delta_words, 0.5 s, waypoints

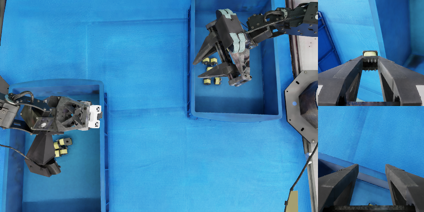R 123 655 231, -72 64 -27, -31 5 95, 30. L -123 666 119, 55 83 12, -84 52 17, 14. Camera 802, 4 98 21, 100 -4 0

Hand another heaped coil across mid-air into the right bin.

R left 64 up 45 near 29 tipnear 6 ccw 10 tipleft 20 open 1 L right 76 up 39 away 28 tipnear 3 ccw 25 tipright 23 close 14
